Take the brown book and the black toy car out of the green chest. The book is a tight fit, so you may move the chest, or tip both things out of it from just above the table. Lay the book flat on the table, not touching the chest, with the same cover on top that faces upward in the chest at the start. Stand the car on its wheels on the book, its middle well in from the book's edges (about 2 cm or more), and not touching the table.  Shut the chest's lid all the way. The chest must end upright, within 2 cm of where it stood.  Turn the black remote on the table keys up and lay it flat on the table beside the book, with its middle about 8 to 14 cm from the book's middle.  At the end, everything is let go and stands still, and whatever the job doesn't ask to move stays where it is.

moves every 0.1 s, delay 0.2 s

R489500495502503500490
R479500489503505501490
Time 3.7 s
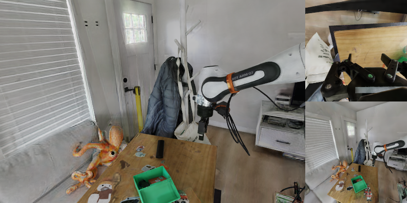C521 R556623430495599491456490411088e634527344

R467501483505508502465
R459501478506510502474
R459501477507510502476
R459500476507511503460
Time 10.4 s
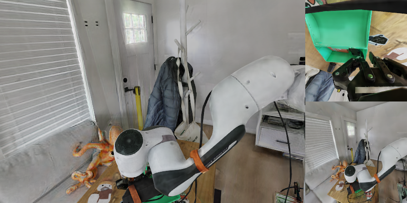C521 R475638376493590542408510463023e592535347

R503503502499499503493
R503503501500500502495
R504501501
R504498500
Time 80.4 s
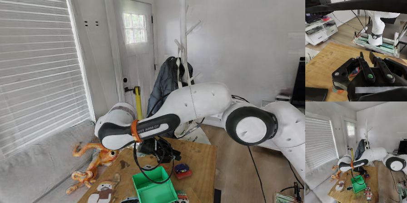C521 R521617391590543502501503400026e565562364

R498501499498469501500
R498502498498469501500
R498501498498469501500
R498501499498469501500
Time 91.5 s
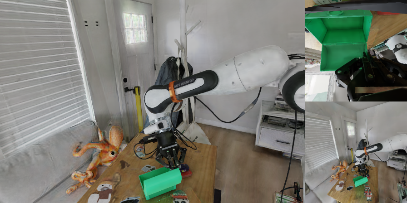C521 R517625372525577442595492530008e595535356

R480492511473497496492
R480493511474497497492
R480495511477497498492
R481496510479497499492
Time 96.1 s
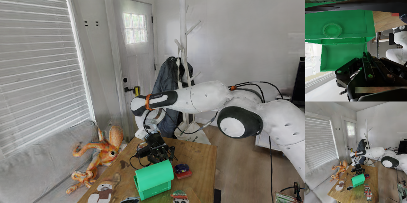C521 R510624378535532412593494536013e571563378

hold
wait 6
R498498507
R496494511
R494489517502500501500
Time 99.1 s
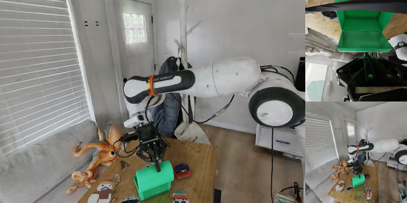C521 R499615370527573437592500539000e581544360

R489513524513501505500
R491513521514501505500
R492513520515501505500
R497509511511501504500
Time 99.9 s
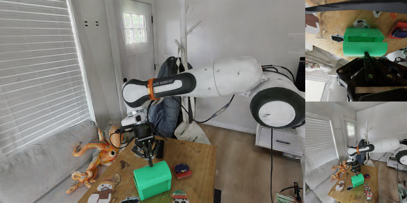C521 R491622384519589458592499539000e581544359

R507507501506502503500
R507507499506502503500
R508508499507502503500
R508508498507502503500
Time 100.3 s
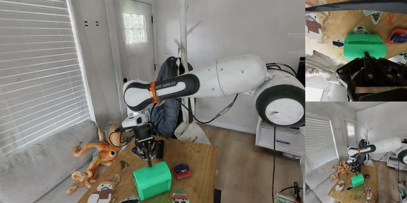C521 R490624386515592465592500540000e583542357

R509507496506502502500
R509505495503503501500
R509503496502503501500
R508502497501504500500
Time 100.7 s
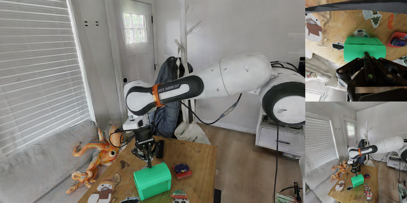C521 R490626387513595471591500541000e585540356

R508501497501504500500
R507501497501504500500
R507501497500503500500
R505501497
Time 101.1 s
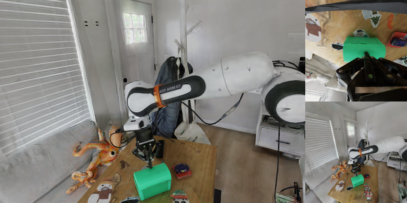C521 R491626387512595472592500540000e586539355

R503500498
hold
hold
hold
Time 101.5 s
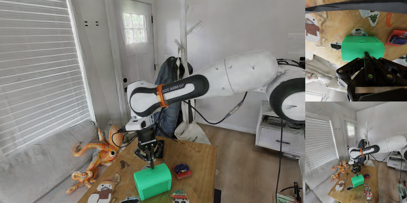C521 R492626386512595472592500538000e588538354

R498501500
R498501500
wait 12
R499495502501500500500
R499488503
R501485510504503501514
R503482518507505501513
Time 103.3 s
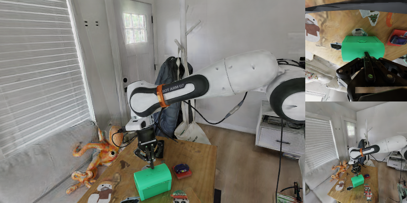C521 R492626386512595472592500538000e588538354

R507488530513507501538
R510495539517509501529
R513502544520511502540
R516507544521512502535
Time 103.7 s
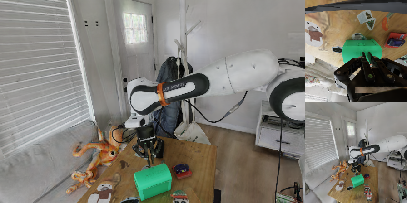C521 R491625392509597478594499534019e589538354

R517506532517509502526
R519507530517509502516
R519507533519510503507
R518504526515508503500
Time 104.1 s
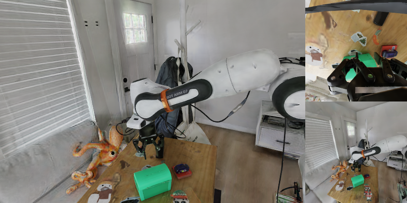C521 R491628405506600496597495523056e590537354

R520505527516509503500
R520506531518510503500
R518504525515508502500
R518505525515508502500
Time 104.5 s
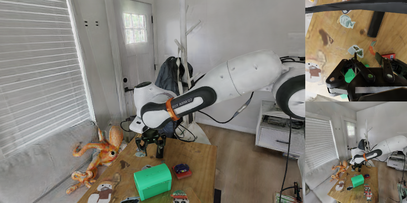C521 R493632416504599512599494513059e592536353

R517504525515508503500
R516503525515508503500
R515504521514507503500
R514503517512506503500
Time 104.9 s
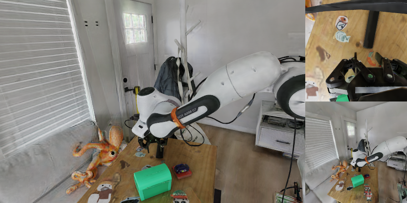C521 R495635425504596527600495503059e593536353

R512502514510505503500
R511502511509504502500
R509500508507503502500
R508500507506503502500
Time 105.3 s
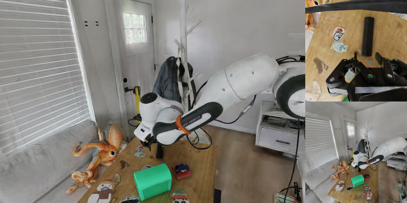C521 R497638431504593537600497496059e593536353

R507500507506503502500
R508501508507503501500
R507502509507503501500
R506501507505502501500
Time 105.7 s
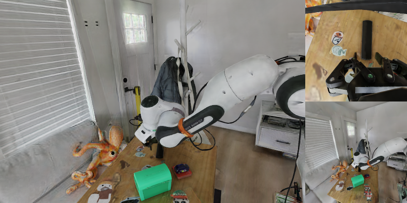C521 R498639434504591542600498493059e592536353

R506500504504501501500
R505498502
R505497501
R505496500
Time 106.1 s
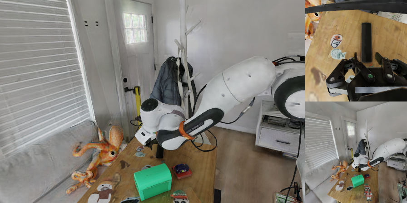C521 R498640436506589546600499491059e592536353

R505496501
R505496500
R505496498
R504496497
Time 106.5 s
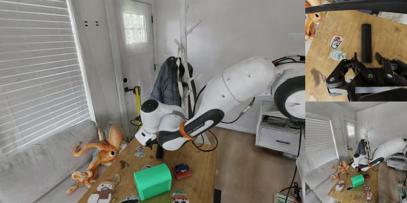C521 R498640436505588547600499491059e592536353

R503497497
R502498498
hold
hold
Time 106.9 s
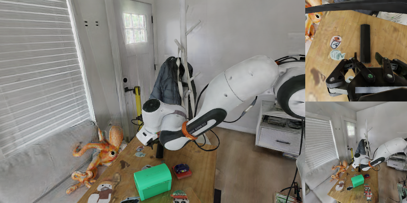C521 R500639436505588547600500491059e593535353

hold
hold
hold
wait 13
R499499501
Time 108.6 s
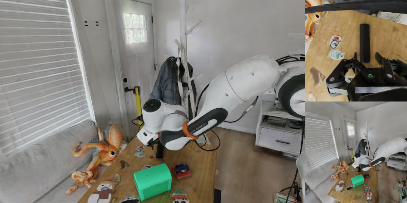C521 R500639436504588547600500491059e593535353

R500505501
R501510501500502501500
R502516501
R503518501
R504518500
R505515500
R505512499
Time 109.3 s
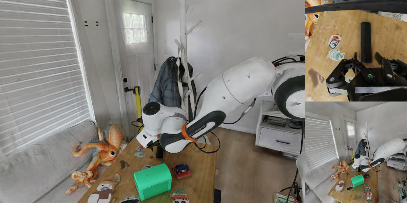C521 R499643436505588547599500490059e592536353

R505511499
R505511499
R505508499
R505507500
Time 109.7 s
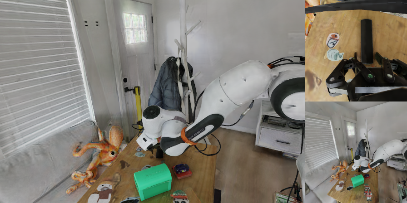C521 R499646436505588547599500489059e590537354

R505507500
R505505500
R506504500
R505503499
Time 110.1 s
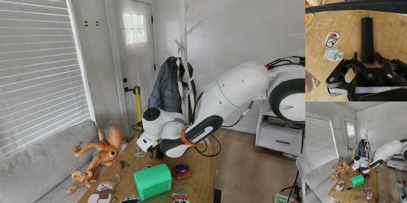C521 R499648436505588547599500489059e589538354

R505502499
R505502499
R505502499
R505501499499501500460
R504500499499501500460
R502499498499501500460
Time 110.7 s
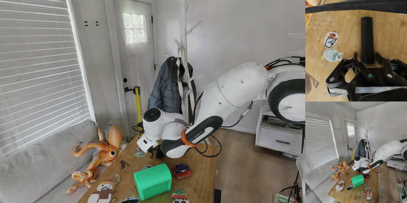C521 R500649436505588547599500489058e589538354

R502500498499500500460
R502501497499500500461
R502501497499500500461
R502501497499500500461
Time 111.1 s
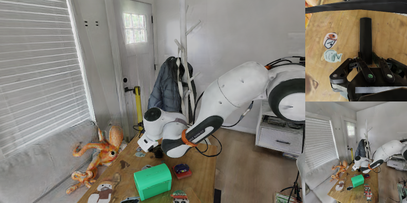C521 R500649437505588547599501489039e589538354

R501501497
R501501497
R501501497
R501501498
R500501498
hold
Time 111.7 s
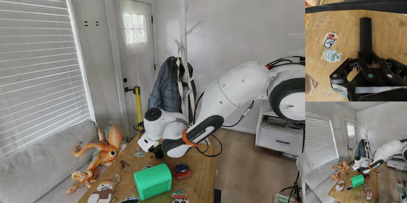C521 R501649436505588547599501489039e590537354

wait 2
R500494499
R500487499498500500490
R501470496495499500490
R503453494493498500490
R504433492489496501490
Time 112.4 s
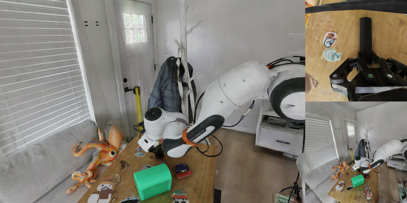C521 R501648435505589546599501488039e591537354

R505419490487494502490
R506412487485493502490
R507411483484493502490
R507413479483493502490
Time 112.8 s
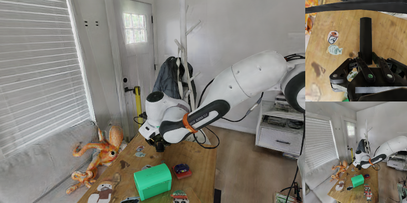C521 R503634431503594535600500491039e599533353

R506417476483493501490
R505425471482493501490
R505432467482493500490
R503447464482493500490
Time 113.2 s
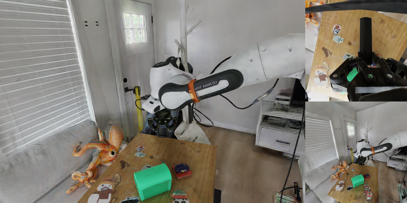C521 R507610423500599517600501496039e609530351

R502458463483493500490
R500469468485493500490
R499474468485493500490
R498476466484493499490
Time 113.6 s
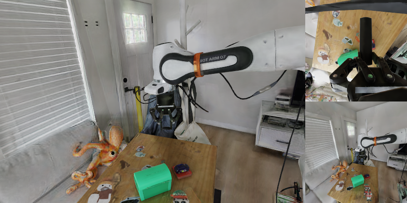C521 R510595410499600497600501501039e612529350

R498476465484494499490
R495476464483494499490
R492477463483493499490
R490479466484493499490
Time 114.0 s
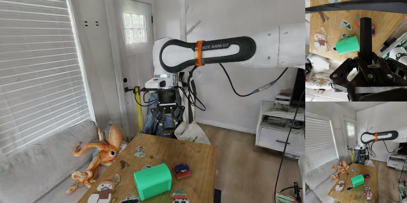C521 R511590397501598479600500507039e612529350

R486481466484493498490
R483482466483493498490
R483483471484494498490
R480484472483493498490
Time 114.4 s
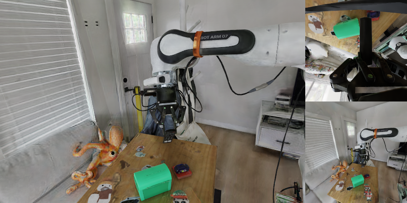C521 R511585382504592462599501512039e610529351

R477484471482493497490
R480487482486494498490
R477495485487493497490
R476500485485493497490
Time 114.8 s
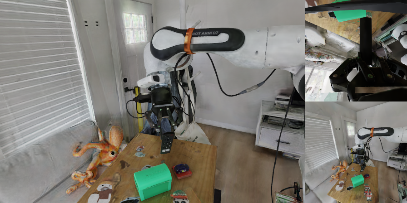C521 R508581370509583445599501517039e603531352

R473512484483492496490
R471523485482492496490
R477521493487493497490
R480527498488494497490
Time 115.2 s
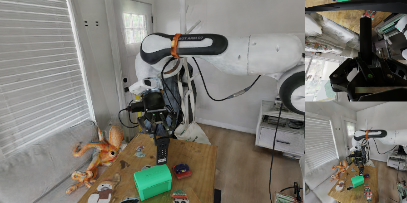C521 R503583362515572432598501522039e595535355

R482529500489494497490
R483530501488494498490
R482535503487493497490
R483537505487493497490
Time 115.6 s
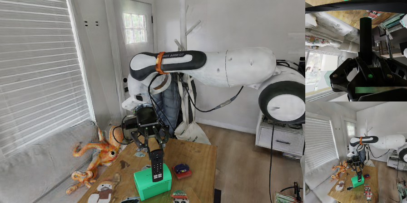C521 R498592358520561423597500525039e585541359

R484533507490494498490
R486529509491494498490
R488523509493494499490
R489517509494495499490
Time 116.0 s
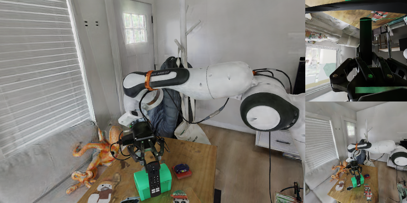C521 R494604358525550417596499529039e577549363

R490514509496495500490
R492509508497496500490
R493507507498496500490
R494506507498496500490
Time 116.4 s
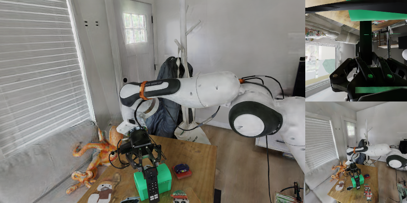C521 R492610358528543414595499531039e572555367

R494507506498496500490
R494508506498496500490
R494509506498496500490
R495509506498496500490
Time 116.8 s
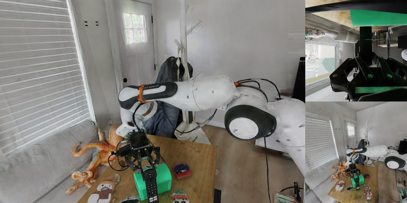C521 R491612359529541414595499531039e570558368

R495506506499496501490
R496503505499496501490
R497501505500497501490
R497499504500497501490
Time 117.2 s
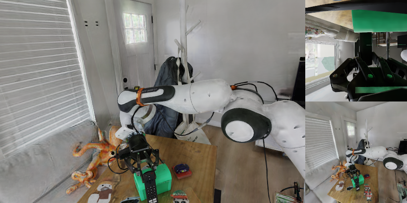C521 R491615359530539413595499532039e568561369

R498499504
R498499504
R497500504
R497500504
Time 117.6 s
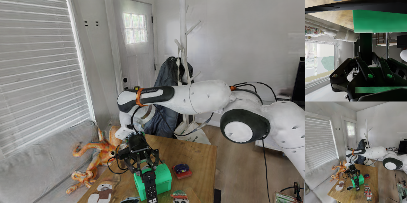C521 R491615360531539413594500533039e568562370

R497500503
R498499502
hold
hold
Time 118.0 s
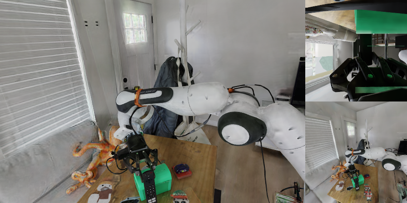C521 R490615360532539414594500535039e566564371

hold
hold
hold
R501500498
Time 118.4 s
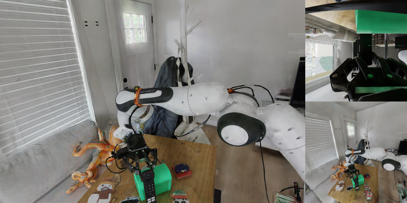C521 R490615361532539414594501535039e566564371

R501500498
R501500498
R501500498
R501500498
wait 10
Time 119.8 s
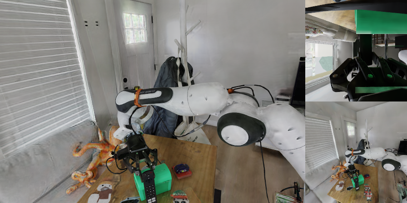C521 R490615361532539414594500535039e566564371

hold
R499502503
R497504505
R496506509
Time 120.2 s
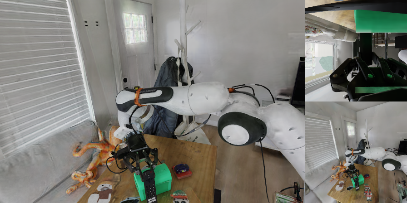C521 R490615361532539414594500535039e566563370

R495507512
R494507513
R493509514
R492510514
R492510513
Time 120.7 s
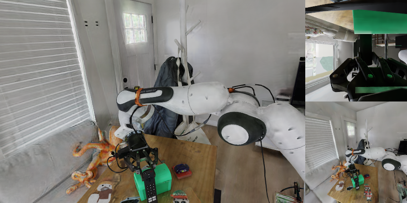C521 R490615362531539413594500534039e566564371

R493511511
R494510510
R495508508
R495506508
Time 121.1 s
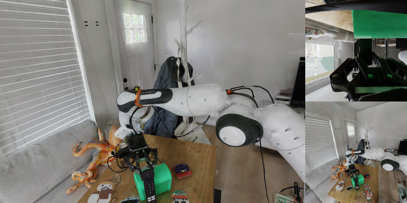C521 R489617364531539413594500533039e566566372

R496504507
R496503507
R496503507
R496503507
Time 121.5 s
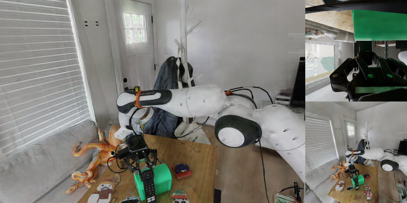C521 R489618364531539413594500533039e565567373

R497502506
R497500504
R496500503
R496500502
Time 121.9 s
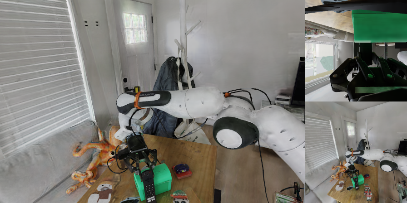C521 R489619365532538413594500534039e564569374

R497500501
hold
hold
R500500499501501499514
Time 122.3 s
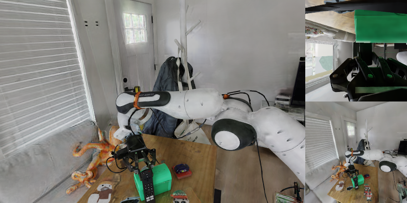C521 R488619366532539414594501535039e564571375

hold
hold
R500500499501500500496
R500500499501500500490
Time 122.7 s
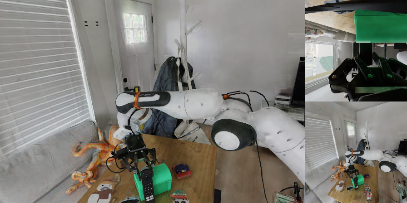C521 R488619366532539414594500535049e564571375

R501500499501500500492
hold
hold
hold
